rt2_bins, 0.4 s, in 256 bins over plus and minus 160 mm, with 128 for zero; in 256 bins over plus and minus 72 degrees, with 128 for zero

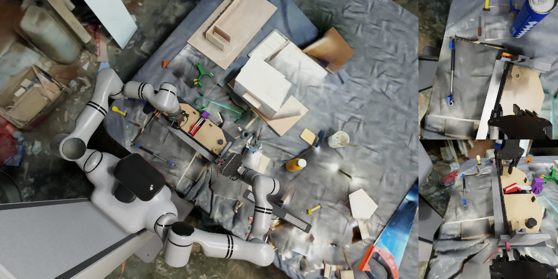R 306 -189 94, -1 49 -87, 100 1 0, 19. L 322 76 120, -2 -7 -100, 97 26 -3, 31. Camera 179 -200 1321, 14 11 -98, 63 -78 0

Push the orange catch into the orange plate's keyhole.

0 128 129 129 128 128 128 178 146 155 134 126 125 145 134
